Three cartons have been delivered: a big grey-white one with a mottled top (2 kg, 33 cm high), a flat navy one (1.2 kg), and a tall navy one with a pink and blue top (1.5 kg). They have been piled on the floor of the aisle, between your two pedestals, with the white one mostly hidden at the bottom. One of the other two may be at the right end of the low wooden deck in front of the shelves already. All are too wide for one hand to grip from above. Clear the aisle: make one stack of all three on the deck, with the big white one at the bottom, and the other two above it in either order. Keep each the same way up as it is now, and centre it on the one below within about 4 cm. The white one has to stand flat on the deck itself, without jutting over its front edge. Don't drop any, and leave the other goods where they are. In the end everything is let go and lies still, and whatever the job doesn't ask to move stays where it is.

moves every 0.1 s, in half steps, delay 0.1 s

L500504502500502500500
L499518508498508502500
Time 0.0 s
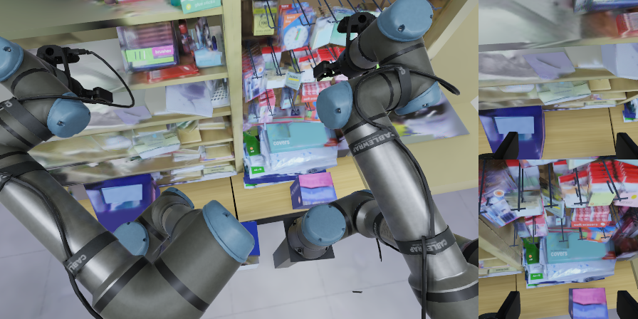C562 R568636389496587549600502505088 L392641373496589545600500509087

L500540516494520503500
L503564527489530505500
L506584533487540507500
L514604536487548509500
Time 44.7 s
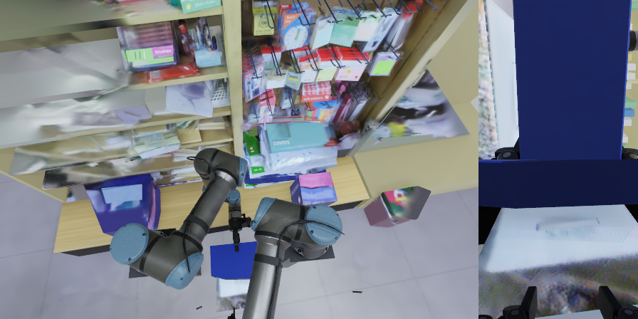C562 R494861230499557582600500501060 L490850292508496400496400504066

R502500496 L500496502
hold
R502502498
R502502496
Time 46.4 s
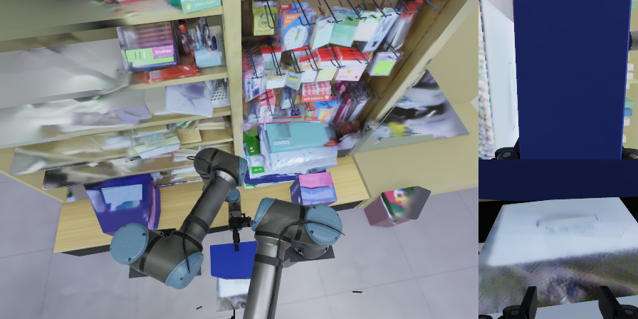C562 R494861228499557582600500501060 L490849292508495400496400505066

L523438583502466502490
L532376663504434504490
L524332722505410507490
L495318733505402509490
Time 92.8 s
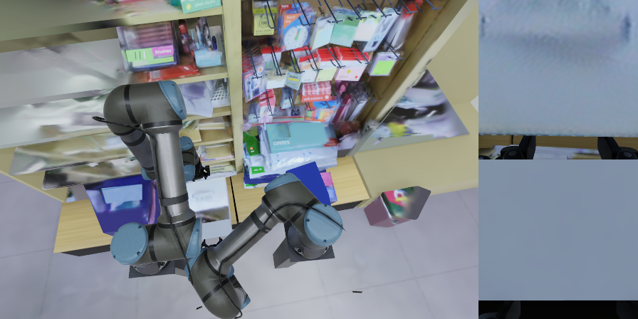C562 R450885326485528595599501516088 L441809381507598484402504482060

R479500524 L480504516
R479500524502498498500 L482504518
R479500524 L480504518502500502500
R477500526504500500500 L480504518
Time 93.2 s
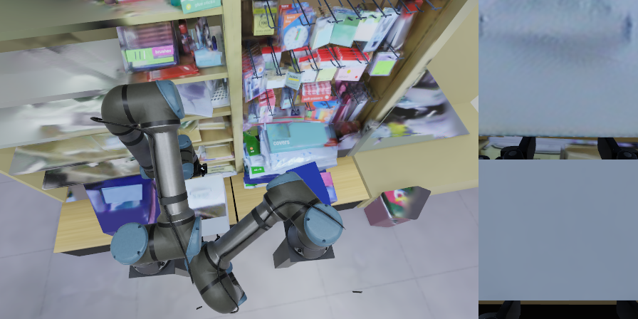C562 R446886331485528595599500516088 L437809385505599486402502482060

R477500524 L482504516504500502500
R479500522 L482504514
R489498513 L489502507
R491502511 L492506503500500502500
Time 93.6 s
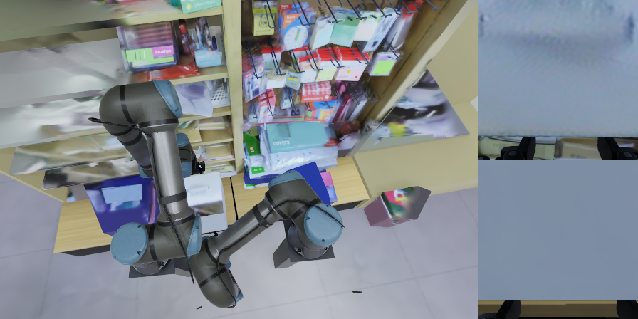C562 R442886334485527595599501516088 L433809389504599488402502481060

R491508511 L494510499
R489512513 L492512501
R489510511 L494510501
R491504507 L494508499
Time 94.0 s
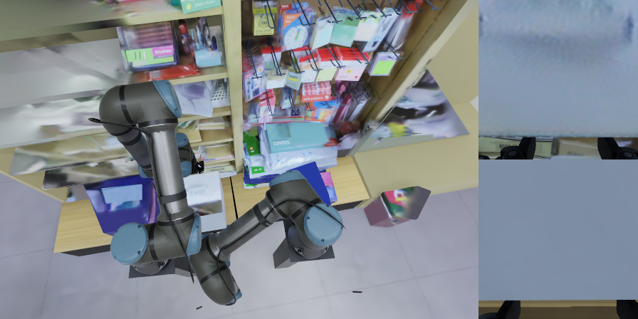C562 R441888336485527595599501515088 L432810390503599488402501481060

R495506506 L498510498
R498508502 L501510494
R498510502 L501512490
R498508502 L501510490
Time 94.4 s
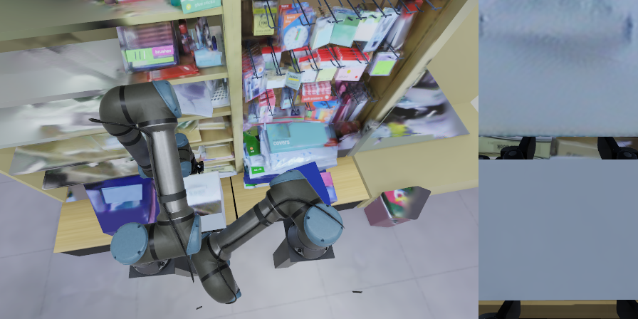C562 R440890337485527595599501516088 L431811390503599488402501481060

R498508502 L501510490
R498508502 L503510490
R498506502 L503510492
R498504502 L503508492
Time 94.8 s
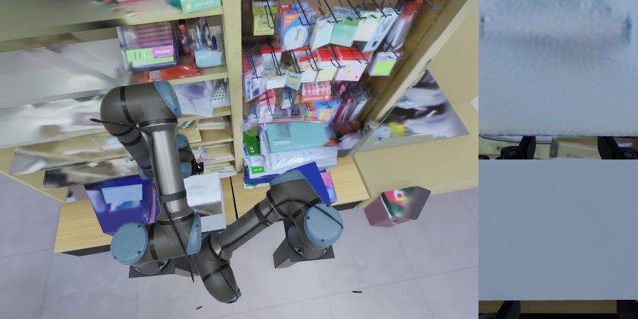C562 R440891337485527595599501516088 L431813389503599488402501481060

R500504502 L503508492
R500504502 L503508492
R498504502 L503508492
R498502502 L503508492
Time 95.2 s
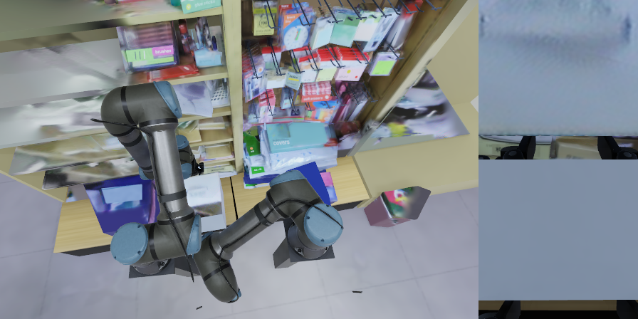C562 R440892337485527595599501516088 L431813389503599489402501481060

R498504502 L503508492
L503508492
R498504502 L503508492
R498502502 L503506492
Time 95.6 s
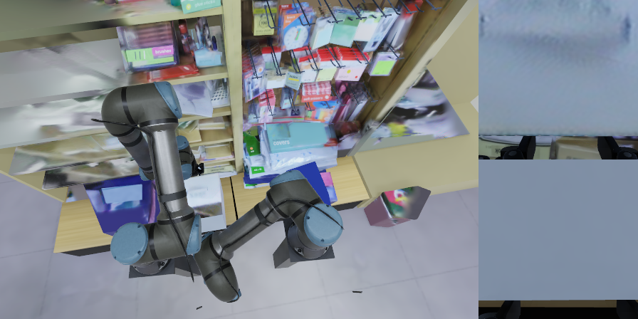C562 R440893337485527595599501515088 L432814389503599489402501481060

R498504502 L503506492
R498502502 L503506494
R498504500 L503508494
L503508494
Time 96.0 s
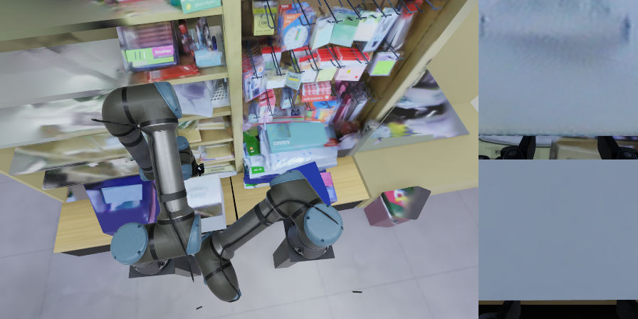C562 R440894337485527595599501515088 L432815388503599488402501481060

L501506494
L501502494
L503502494
L503502494
L500502496
L500502496
L500502496
L502502496
L502502496
L500502496
L500502496
L500502496
L502502496
R498500500 L500500498
R498504496 L500500502
R499508492 L499496506
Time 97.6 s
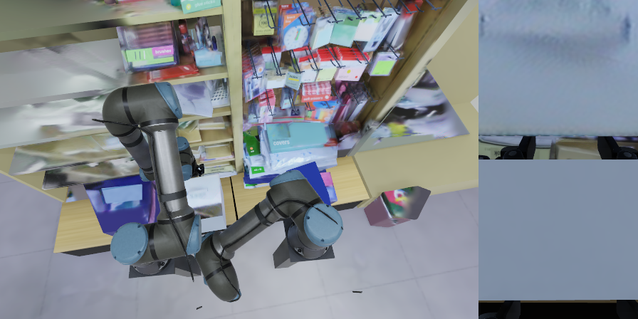C562 R440895337485527595599501515088 L432815388503599488402501481060

R502510486 L499490512
R504506480 L495480510
R509502473 L493474507
R509498469 L492468503
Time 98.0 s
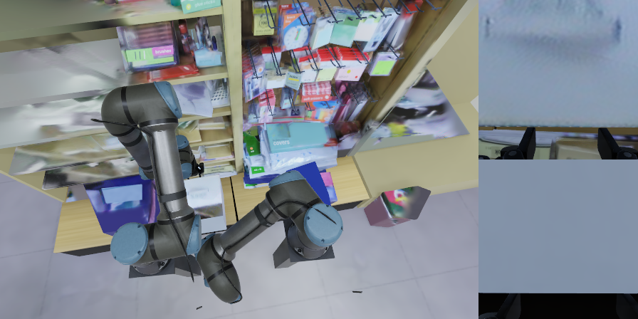C562 R441896334485526595599500516087 L431813389503599487402501481060

R508496467 L492468501
R508494467 L492468501
R504496478 L494478501
R502488486 L494478497
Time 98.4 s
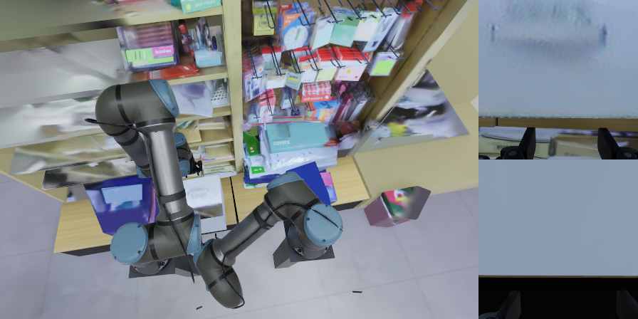C562 R443896329485526595599500516087 L430808389503599488402501481060

R499482490502500500500 L492476495
R501474488 L491468493
R499476488 L489468493
R499472494 L489468491
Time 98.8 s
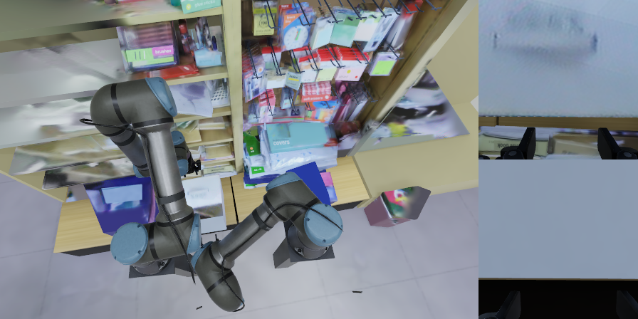C562 R444893327485525596599500516087 L429803387503599488402501481060

R496468496 L489470491
R498464500 L491470489
R496476500502500500500 L493480493
R496478500 L495482493
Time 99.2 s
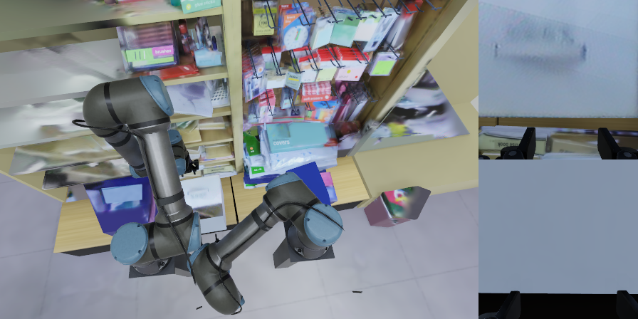C562 R444888327485525596599500516087 L427798385503599488402501481060

R496476502 L493480493
R500476502 L493478493
R496484500 L494484495
R496492498 L498494500
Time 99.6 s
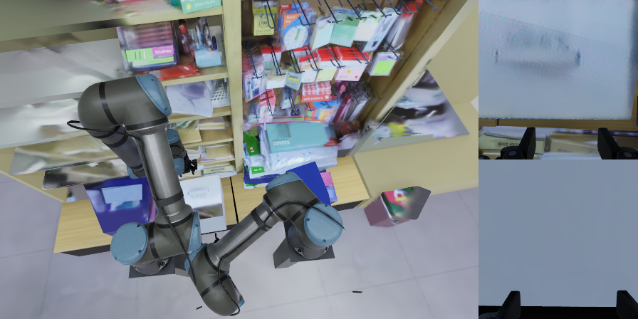C562 R445884327485524596599500516087 L426795384503599488402501481060

R496496498
R496498498
R496498498
R496498500
R496498500
hold
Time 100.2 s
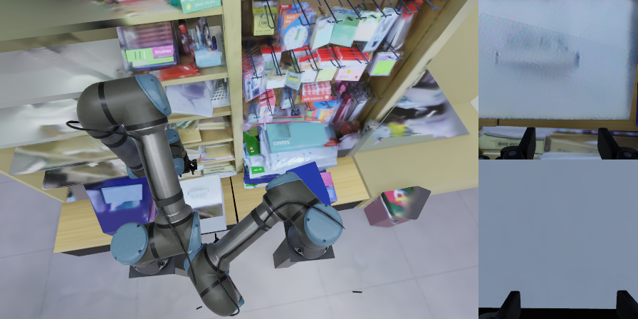C562 R444884327485524596599500516087 L426794384503599488402501481060

hold
hold
hold
R500500500500500500472
R500500502500500500472
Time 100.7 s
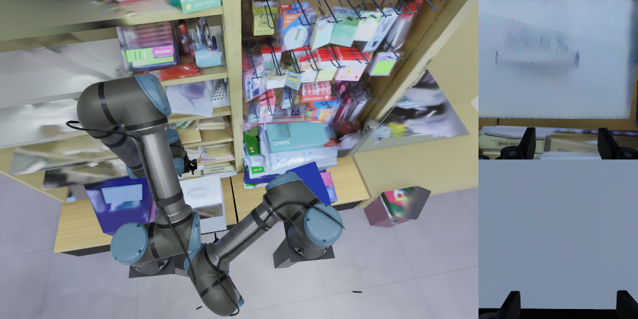C562 R444883327485524596599500516087 L426794384503599488402501481060

R499502506500500500473
R499502508500498500489
R499504510
R503504510
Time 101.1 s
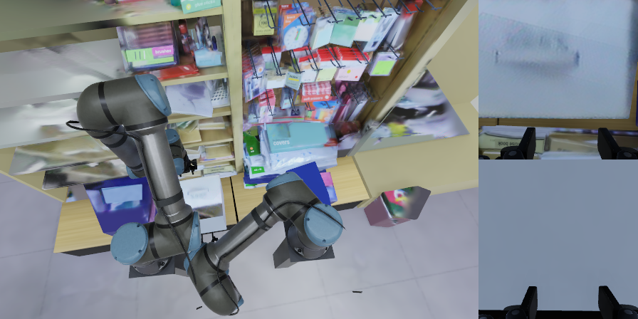C562 R443883328484525596599500516060 L426794384503599488402501481060

R503504510
R503502508
R503502508
R503502508
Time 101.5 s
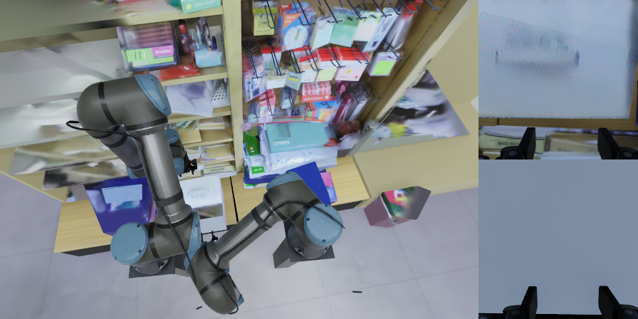C562 R443884329484525596599500517060 L426794384503599488402501481060

R503502510
R505502511
R505502511
R505502511
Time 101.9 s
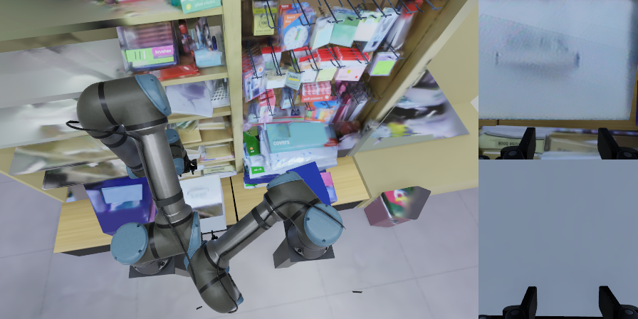C562 R443884330484525596599501517060 L426794384503599488402501481060

R505502511
R505502513
R505502513
R504504515
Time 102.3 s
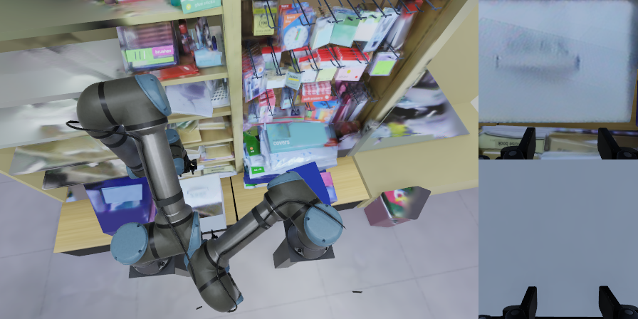C562 R442883331484525596599501517060 L426794384503599488402501481060

R504504515
R504504515
R504502515
R504502515
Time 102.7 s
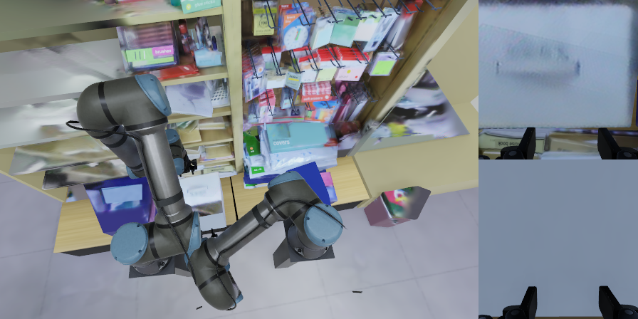C562 R442884333484525596599500517060 L426794384503599488402501481060

R504502515
R504502515
R504504515
R504504517
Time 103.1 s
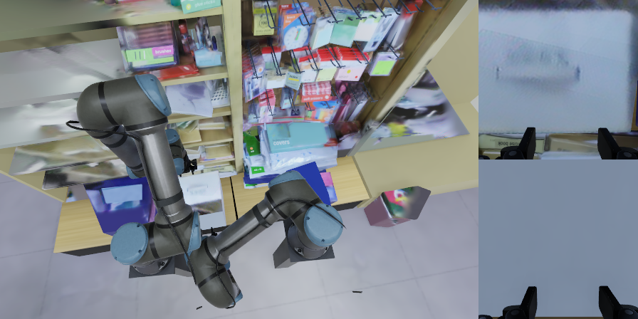C562 R442883335484525596599501517060 L426794384503599488402501481060

R504504517
R504502515
R505502511
R505502509
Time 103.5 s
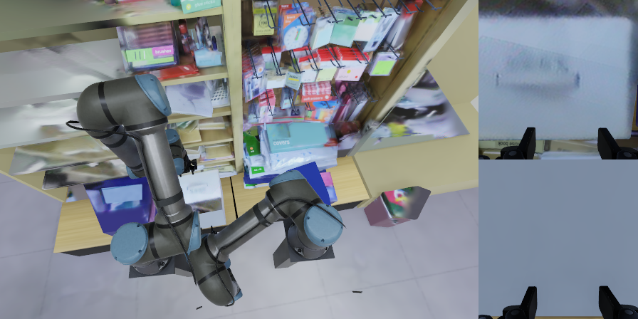C562 R441884337484525596599500517060 L426794384503599488402501481060

R505502511
R505502511
R505504511
R505504511
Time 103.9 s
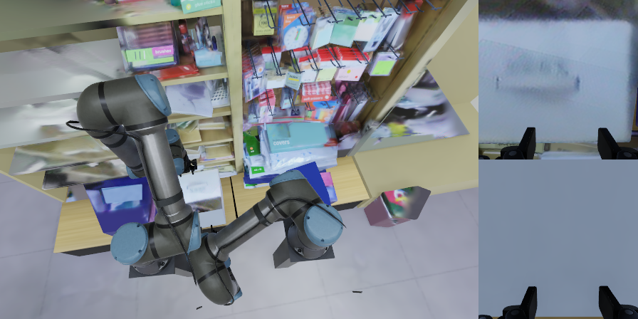C562 R441883338484525596599501517060 L426794384503599488402501481060

R505504511
R505502509
R505502507
R505502509
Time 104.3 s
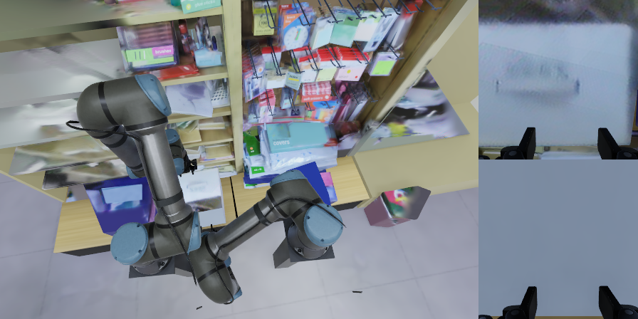C562 R441884339484525596599500517060 L426794384503599488402501481060

R505502509
R505502509
R505504509
R505504511
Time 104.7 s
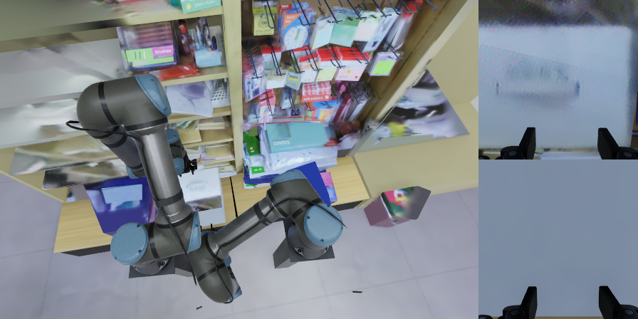C562 R441884340484525596599500517060 L426794384503599488402501481060

R505504511
R505502509
R505502507
R505502507
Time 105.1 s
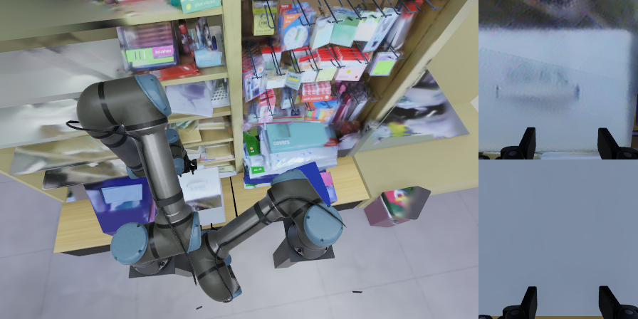C562 R441884341484525596599500517060 L426794384503599488402501481060

R506502505
R506502505
R506502505
R506502505
R506502503
R506502503
R504502500
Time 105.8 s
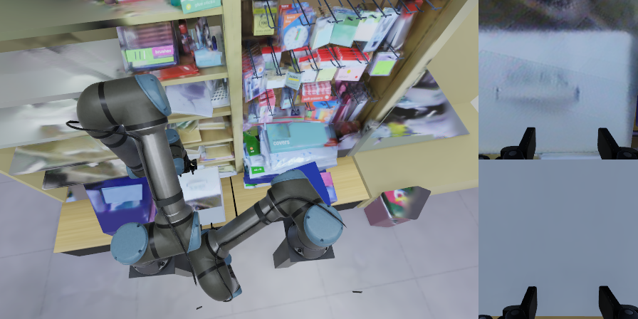C562 R441884342484524596599500517060 L426794384503599488402501481060

hold
hold
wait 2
R501502488502498500500
R511502457506488499500
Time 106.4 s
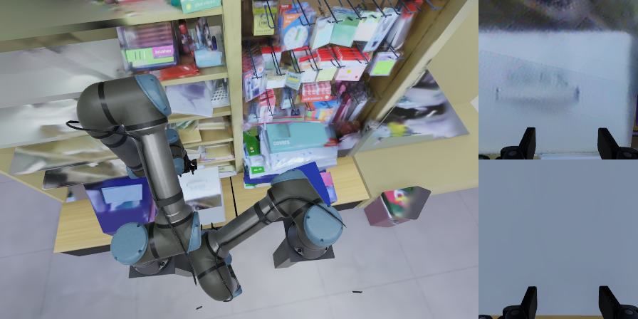C562 R442884342484524596599500517060 L426794384503599488402501481060

R521502416510472497500
R535498385517458496500
R542492374521450496500
R548484376524444499500
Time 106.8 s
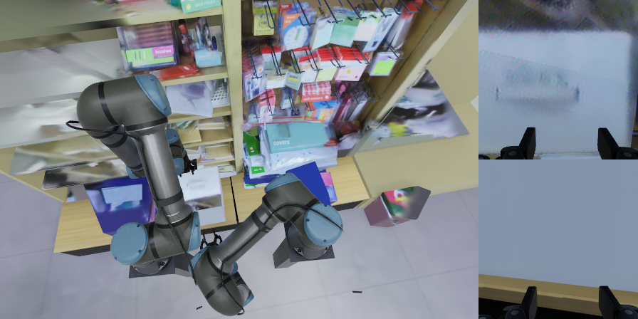C562 R446884326467518593594496534060 L426794384503599488402501481060

R544476388522444500500
R539472406520448502500
R528474429516458504500
R517482456510472503500
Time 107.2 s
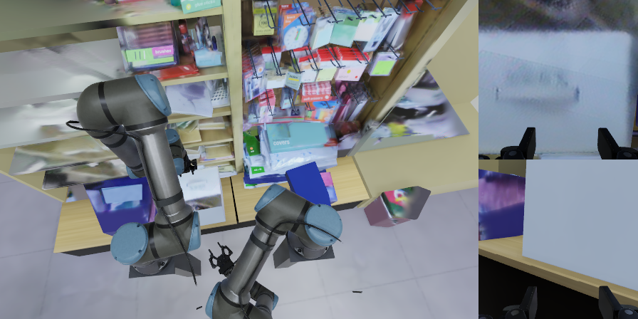C562 R454880307438506578577490562060 L426794384503599488402501481060

R506492481504486500500
R500498496
hold
hold
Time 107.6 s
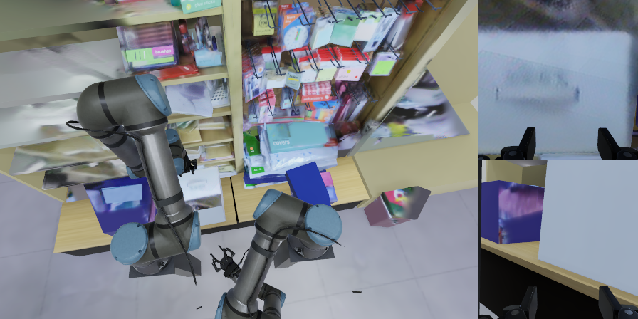C562 R456878303431503572571488569060 L426794384503599488402501481060

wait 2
R506496517502504500500
R527486565508518497500
R562468634517538494500
R608444693523558488500
